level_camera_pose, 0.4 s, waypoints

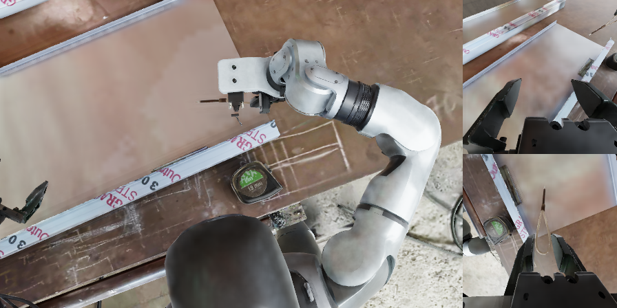R 38 818 226, -34 94 -1, -1 1 100, 25. L -334 794 87, 35 58 73, 91 -1 -42, 81. Camera 956, 0 99 15, 100 0 0
R510705306466594499499501600025 L417698272535558573591499458081

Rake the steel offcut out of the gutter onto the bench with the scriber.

R503703307470595498487498599000 L417698272535558573591499458082
